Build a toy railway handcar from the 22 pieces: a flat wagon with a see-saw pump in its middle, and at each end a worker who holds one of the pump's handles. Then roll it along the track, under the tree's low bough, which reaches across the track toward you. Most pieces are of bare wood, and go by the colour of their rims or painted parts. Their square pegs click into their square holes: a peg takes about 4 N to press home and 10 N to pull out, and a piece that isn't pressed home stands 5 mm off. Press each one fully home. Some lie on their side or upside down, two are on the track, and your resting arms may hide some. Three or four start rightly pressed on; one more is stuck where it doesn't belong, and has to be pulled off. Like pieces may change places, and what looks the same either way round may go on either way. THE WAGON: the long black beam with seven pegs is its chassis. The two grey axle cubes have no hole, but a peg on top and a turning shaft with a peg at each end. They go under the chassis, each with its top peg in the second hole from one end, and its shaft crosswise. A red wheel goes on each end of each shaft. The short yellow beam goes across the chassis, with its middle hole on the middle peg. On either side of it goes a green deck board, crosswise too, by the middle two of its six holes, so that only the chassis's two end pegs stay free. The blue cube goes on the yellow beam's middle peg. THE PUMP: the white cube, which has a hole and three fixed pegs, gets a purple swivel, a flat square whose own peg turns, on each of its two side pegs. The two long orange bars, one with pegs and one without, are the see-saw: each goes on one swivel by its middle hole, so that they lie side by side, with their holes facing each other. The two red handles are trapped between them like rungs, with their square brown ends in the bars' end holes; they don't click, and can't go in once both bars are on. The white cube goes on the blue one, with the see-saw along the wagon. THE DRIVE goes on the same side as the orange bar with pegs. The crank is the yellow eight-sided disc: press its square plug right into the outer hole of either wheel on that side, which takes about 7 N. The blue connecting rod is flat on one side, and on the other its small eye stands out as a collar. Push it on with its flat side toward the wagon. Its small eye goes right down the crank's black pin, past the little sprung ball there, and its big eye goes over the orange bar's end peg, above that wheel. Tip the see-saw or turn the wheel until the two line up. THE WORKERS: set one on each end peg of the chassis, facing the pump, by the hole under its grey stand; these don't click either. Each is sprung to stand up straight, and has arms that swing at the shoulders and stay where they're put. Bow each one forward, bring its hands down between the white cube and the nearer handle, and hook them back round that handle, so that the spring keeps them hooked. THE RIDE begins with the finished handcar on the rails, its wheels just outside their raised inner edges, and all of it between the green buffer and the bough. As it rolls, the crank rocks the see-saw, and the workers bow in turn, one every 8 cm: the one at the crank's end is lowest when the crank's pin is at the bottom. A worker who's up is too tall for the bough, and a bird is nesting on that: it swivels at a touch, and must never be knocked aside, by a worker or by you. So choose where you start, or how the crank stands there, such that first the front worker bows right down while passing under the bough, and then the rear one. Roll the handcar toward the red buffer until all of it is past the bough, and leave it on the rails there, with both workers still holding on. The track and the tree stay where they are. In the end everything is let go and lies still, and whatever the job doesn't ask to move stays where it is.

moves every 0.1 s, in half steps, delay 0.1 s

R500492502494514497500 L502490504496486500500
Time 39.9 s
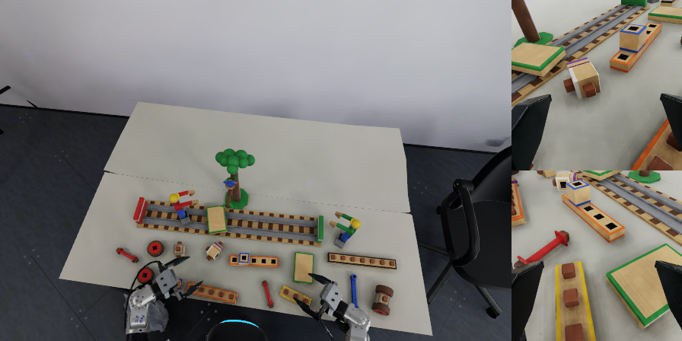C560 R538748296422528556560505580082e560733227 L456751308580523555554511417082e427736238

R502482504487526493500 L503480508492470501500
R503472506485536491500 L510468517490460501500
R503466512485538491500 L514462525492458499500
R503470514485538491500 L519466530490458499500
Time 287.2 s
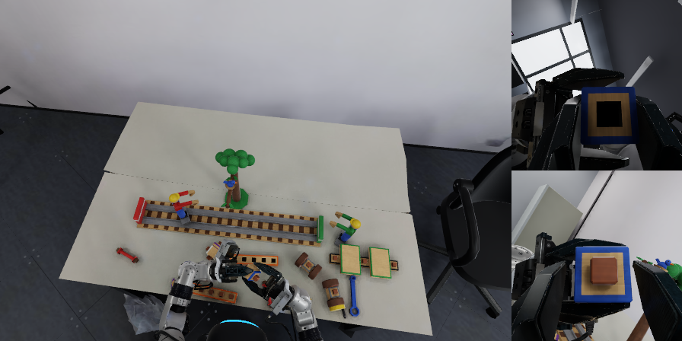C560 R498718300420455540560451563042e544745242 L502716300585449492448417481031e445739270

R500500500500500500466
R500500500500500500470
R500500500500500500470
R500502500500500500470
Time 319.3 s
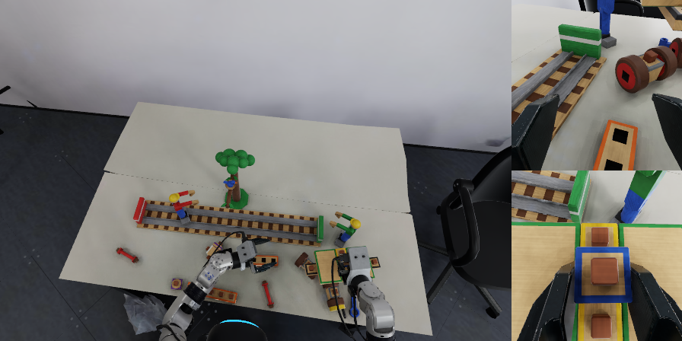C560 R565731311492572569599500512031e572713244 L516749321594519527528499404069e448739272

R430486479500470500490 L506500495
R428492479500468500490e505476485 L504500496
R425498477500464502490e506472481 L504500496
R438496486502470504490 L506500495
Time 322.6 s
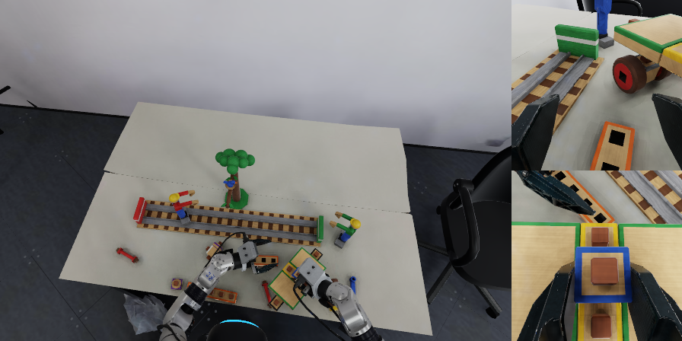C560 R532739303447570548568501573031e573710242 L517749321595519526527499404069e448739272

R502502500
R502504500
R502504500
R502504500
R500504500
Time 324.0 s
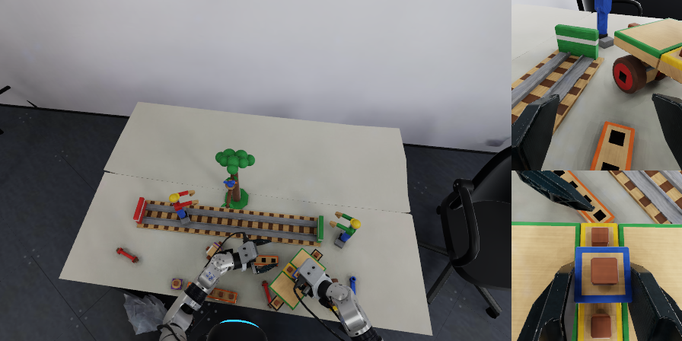C560 R532741303447570548568502573031e572711242 L517749321595519526527499404069e448739272

R500510500
R500508498
R500506498
hold
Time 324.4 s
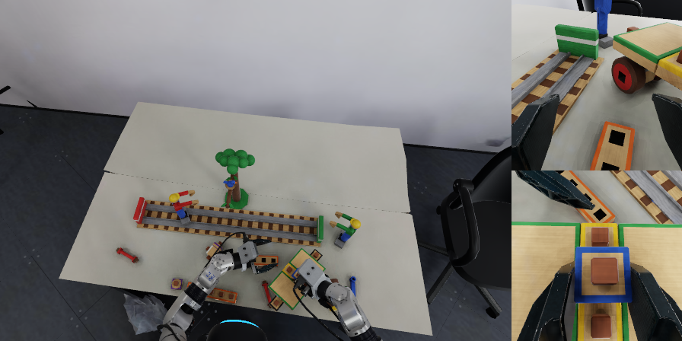C560 R532742303447570548568501573031e572712242 L517749321595519526527499404069e448739272

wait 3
R502512496496502500490
R501518494
R501520492494500501490
R501522488490500499490
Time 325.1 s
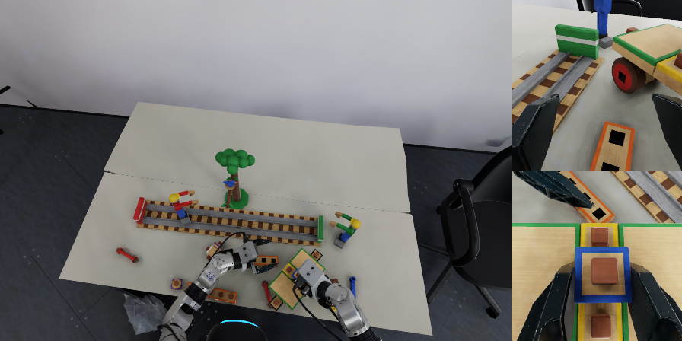C560 R532743303448570549569501573031e572712241 L517749321595519526527499404069e448739272

R503522486488502499490
R502524482486502499490
R504526482484502500490
R504528480484502500490
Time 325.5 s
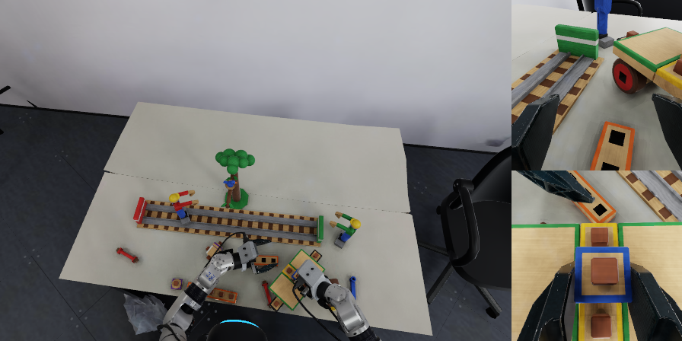C560 R532744303448571548569502573031e572712241 L517749321595519526527499404069e448739272

R504526480484502500490
R502524480484502502490
R502524480484502500490
R502524480486502501490
R502524480486502501490
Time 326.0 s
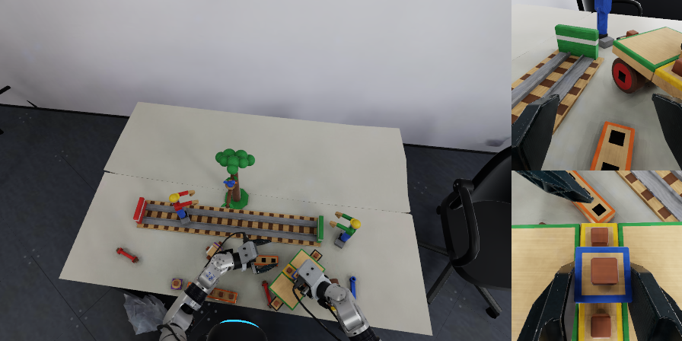C560 R533744303448571548569501572031e572712241 L517749321595519526527499404069e448739272

R502524480486500501490
R502524478484500500490
R502524478484500502490
R502524478484500502490
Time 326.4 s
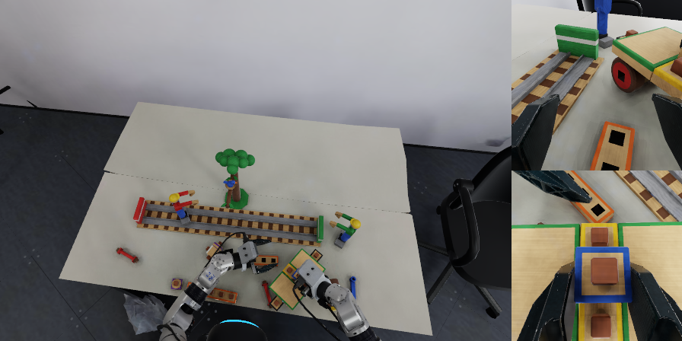C560 R533744303448570549569501572031e572712241 L517749321595519526527499404069e448739272

R502522480484500500490
R502524478484500500490
R502524478484502500490
R502522478484502502490
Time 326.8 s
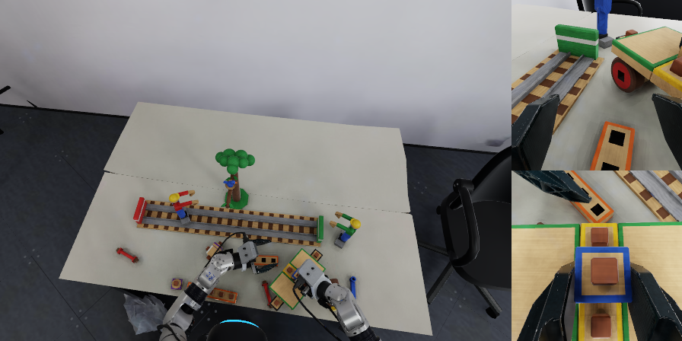C560 R533744304448570549569501572031e572712241 L517749321595519526527499404069e448739272

R500524478484500502490
R500524478484500502490
R500524476484500502490
R500510482484500502490
R501498486484500502490
R501488490484500502490
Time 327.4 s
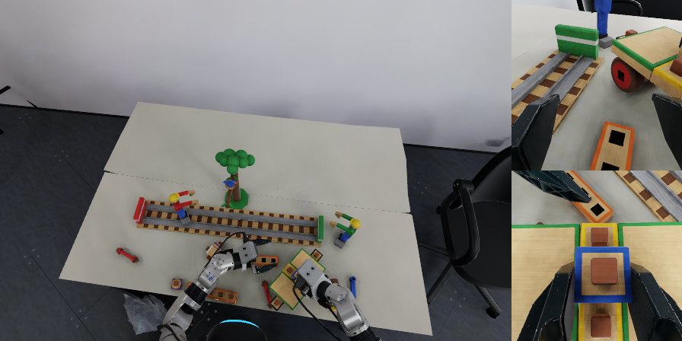C560 R532744303448571547569503573031e572712242 L517749321595519526527499404069e448739272

R504480496488502499490
R506464503492504499490
R507448507494504501490
R523434510500512502490 L525504486500508500500
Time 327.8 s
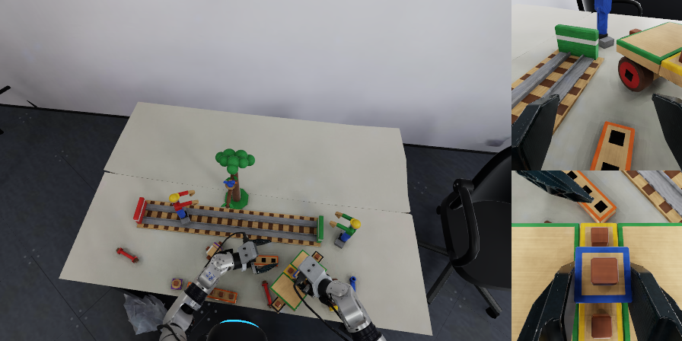C560 R534739304449574544570506571031e573708244 L517749321595519526527499404069e449739272

R539430504500520502490 L550508473500518500500
R534448501500518502490 L544510476500516500500
R538452500504518502490 L548514473500514502500
R548458499506522501490 L555514467500514502500
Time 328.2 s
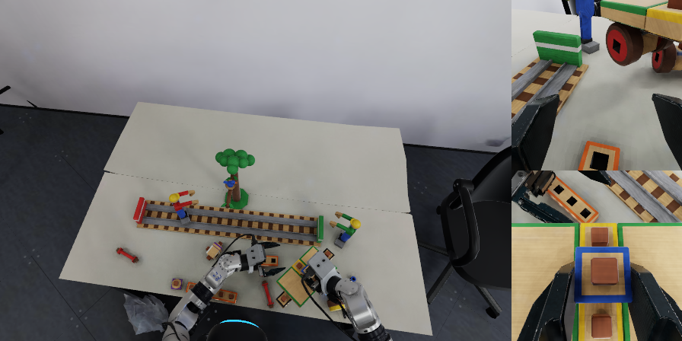C560 R539731304453575547576506565031e573704243 L524750317597518519520499402069e452739273

R548462499506520499490 L553512471500512502500
R556460499508522501490 L551514471500512502500
R570466495508528499490 L555516471500512502500
R578472496508530497490 L557514468500512502500
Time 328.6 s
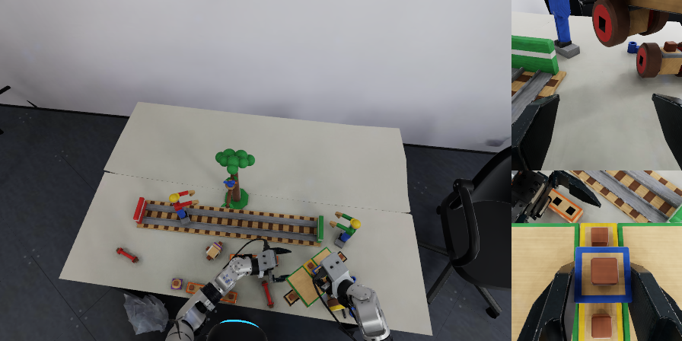C560 R547727302459574553583507555031e573704239 L533751312598518512512499401069e458739274

R578478496510530497490 L553516471500512502500
R582490494510530497490 L553516469500512502500
R582498492508530497490 L555514469500514502500
R580508494508528497490 L534512479500508502500
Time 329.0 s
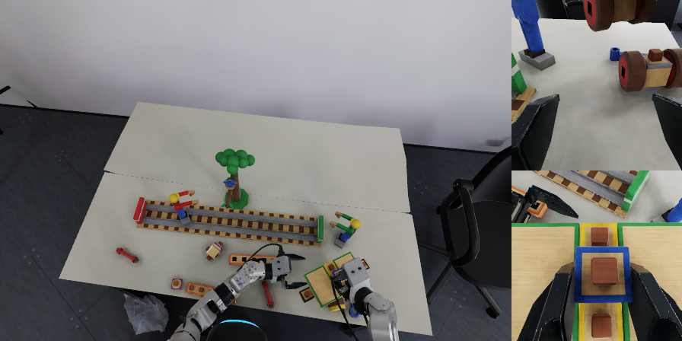C560 R562727300472573562593505536031e573707233 L545753306598518503504499400069e465738274

R572516495508526497490 L513510491
R566524494506524497490 L502506498
R550518495506516495490 L502504498
R536518499506512495490 L502504498
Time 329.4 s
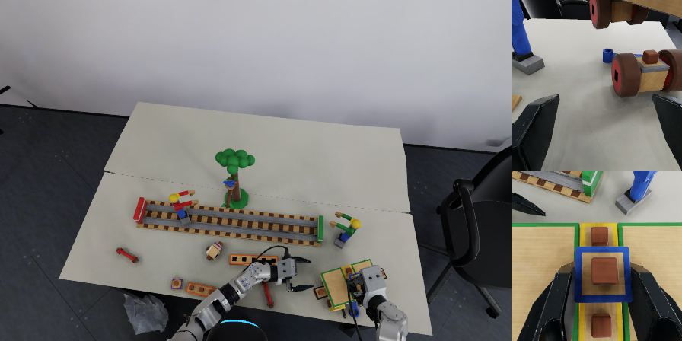C560 R572731298480572567597504524031e572710229 L546754305598518502503500400069e468737275

R522520500504508498490 L502502496
R516524500502506498490 L502502496
R514522499500506498490 L502502496
R512518499 L502502496
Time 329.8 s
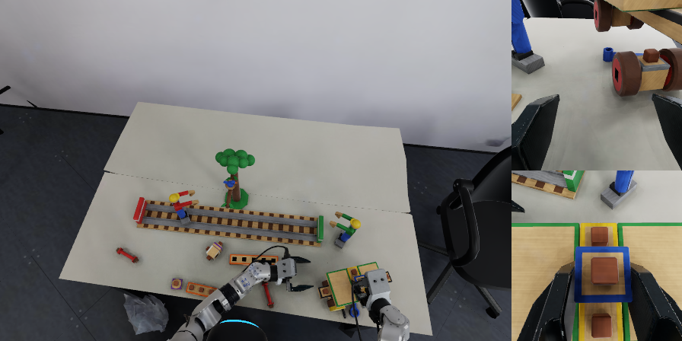C560 R576735298485570569598503518031e571713228 L546754305598518503503500400069e468737275

R510516499 L502502496
R508514499502504498490 L502502496
R508514499 L502502496
R508514499
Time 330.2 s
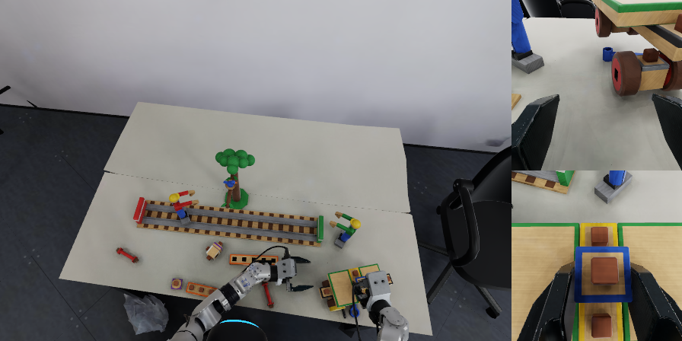C560 R578738298486570570599504516031e570714227 L546754305598518502502500400069e468737275

R506506499
R504502500
hold
hold
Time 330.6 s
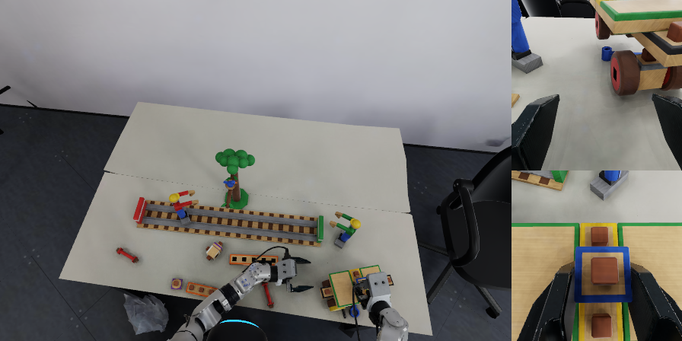C560 R579739298487570570599503515031e570715227 L546754305598518502502500400069e468737275

hold
R500500502500502498490
R502502502498502496490
R500504502
R498504500
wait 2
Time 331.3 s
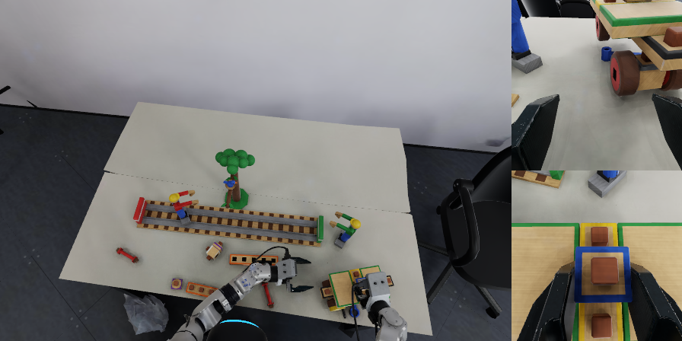C560 R579740298489571570599502514031e570715227 L546754304598518502502500400069e468737275

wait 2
R500502502
R500506502
R500508500
R502508500
R502510500
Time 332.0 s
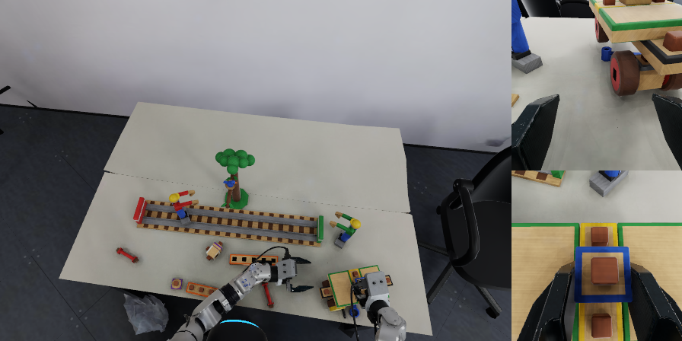C560 R578741298488571569599501515031e570715227 L546754304598518502502500400069e468737275

R502512500
R502508500
R504506500
R502504498
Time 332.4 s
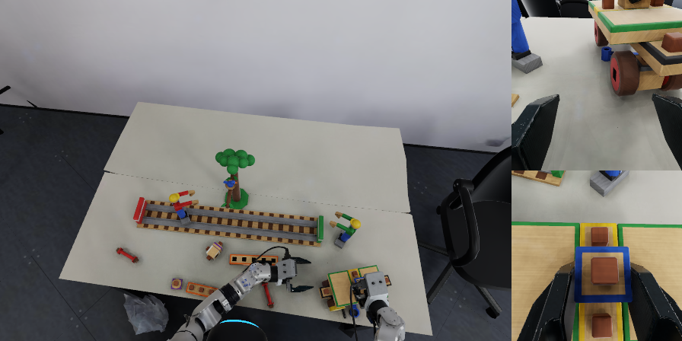C560 R578742298488571570599501515031e570716227 L546754304598518502502500400069e468737275

R502504498
R502504498
R504504498
R504506498
R502504498
R502504498
R502504498
R502504498
R502504498
R502504498
R502506498
R502510498
R502510498
R502508498
R502508496
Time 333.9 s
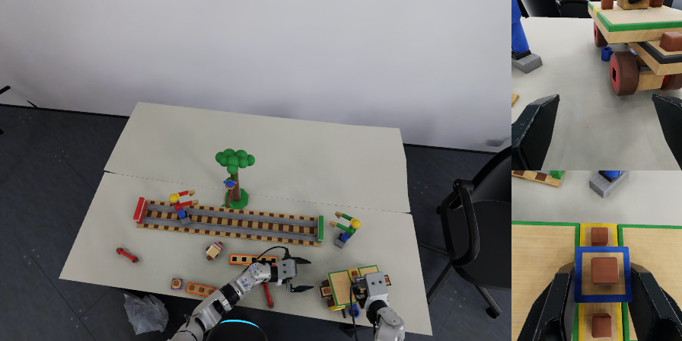C560 R578742299488570571599501515031e570716227 L546754304598518502502500400069e468737275

R502508496
R502508496
R502508496
R502508496
R502508496
R502508496
R502508496
R502508496
R502508496
R502508496
R502508496
R502508496
R502496496
R502482496
R504482496
R502482496
R496484502504496500490
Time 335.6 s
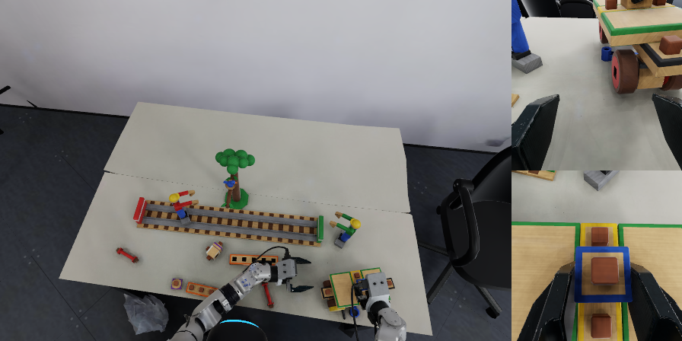C560 R580742297491572568599500513031e570715227 L546754304598518502502500400069e468737275

R494490505504496500490
R492492505504496502490
R495494507504496502490
R494496505
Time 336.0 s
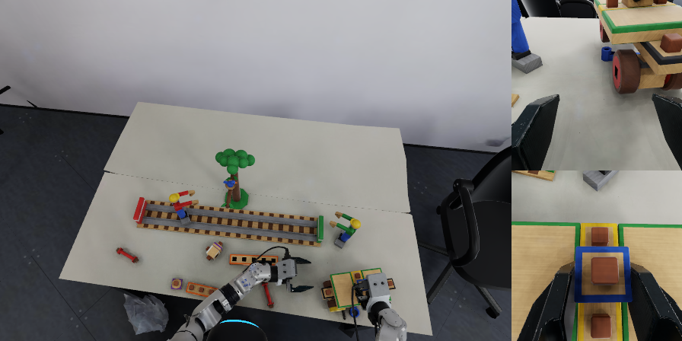C560 R580742297491572569599500513031e570715226 L546754304598518502502500400069e468737275

R494498505
R494500505
R494502505
R496498504
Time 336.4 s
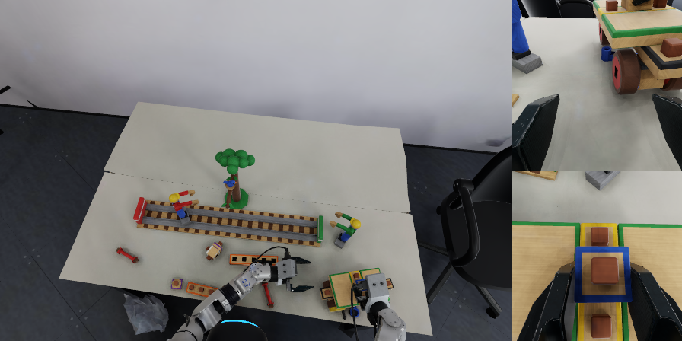C560 R579743297490572569599501514031e570716226 L546754304598518502502500400069e468737275

R498496504
R498496504
R498496504
R498494502
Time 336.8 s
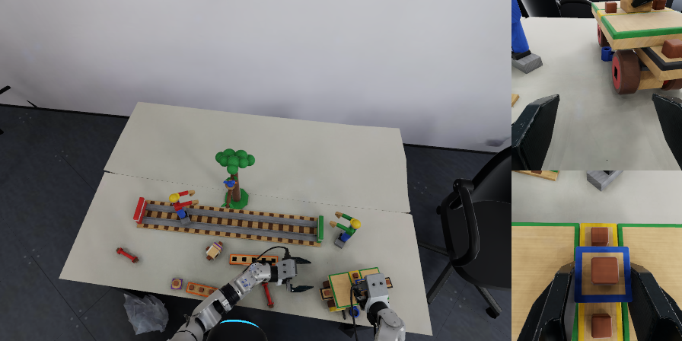C560 R579743297489571569599501514031e570716226 L546754304598518502502500400069e468737275

R498494502
R498494502
R498494502
R498494502
R498494502
R498496502
R498496502
R498496502
R500504500
R502510498500500500490
R502514496498500498490
R501518492494502501490
R503522490492504501490
